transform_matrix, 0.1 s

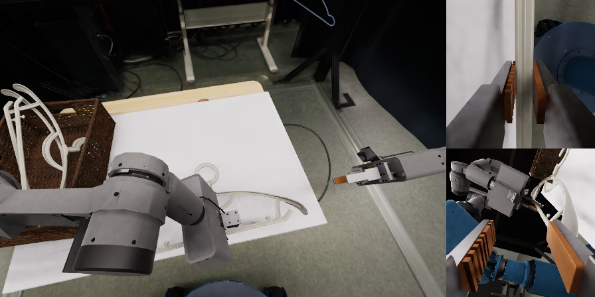R 472 -252 172, -21 98 0, 30 7 -95, 36. L 377 6 104, -5 -28 -96, -96 -23 12, 10. Base. Camera 299 -1 586, 52 1 -86, 0 -100 -1
right matrix: 0.932 0.299 -0.207 0.472 0.196 0.068 0.978 -0.252 0.306 -0.952 0.005 0.172; gripper: 0.036
left matrix: 0.259 -0.965 -0.053 0.377 -0.931 -0.234 -0.282 0.006 0.259 0.123 -0.958 0.104; gripper: 0.010
base: 0.000 0.000 0.000

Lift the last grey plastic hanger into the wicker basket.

right matrix: 0.931 0.299 -0.207 0.472 0.196 0.068 0.978 -0.252 0.307 -0.952 0.005 0.172
left matrix: -0.009 -0.998 -0.067 0.380 -0.974 0.024 -0.225 0.025 0.226 0.063 -0.972 0.117; gripper: 0.000
